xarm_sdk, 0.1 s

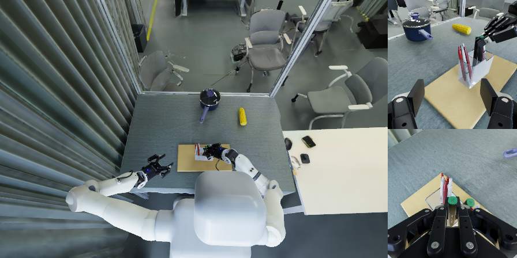R 442 -1 159, 45 64 -62, 75 -65 -12, 15. L 344 224 222, 66 -67 -34, -71 -71 1, 70. Camera 2 47 1259, 47 3 -88, 3 -100 -2
right.set_servo_cartesian([442.4, -0.7, 158.6, -168.8, -50.9, 40.7])
right.set_gripper_position(144)
left.set_servo_cartesian([344.1, 224.1, 222.1, 178.8, -70.2, -43.9])
left.set_gripper_position(671)

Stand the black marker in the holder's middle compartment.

right.set_servo_cartesian([440.9, -0.2, 155.1, -168.9, -50.9, 40.8])
right.set_gripper_position(264)
left.set_servo_cartesian([344.0, 223.9, 221.9, 179.1, -70.2, -44.1])
left.set_gripper_position(675)
